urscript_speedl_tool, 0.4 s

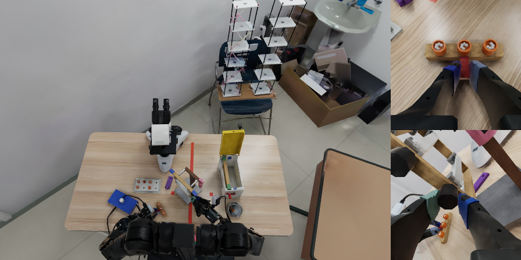R 0 1209 337, -72 1 69, 50 70 51, 20. L -195 1310 293, 68 57 47, 56 1 -83, 9. Camera 1325, 1 85 52, 100 -1 0

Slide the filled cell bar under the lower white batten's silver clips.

speedl(in_tool([0.000, 0.000, 0.001, 0.00, 0.00, 0.00]), a=5) # right
rq_move(237) # right
speedl(in_tool([0.058, 0.001, -0.024, 0.03, -0.02, -0.03]), a=5) # left
rq_move(255) # left
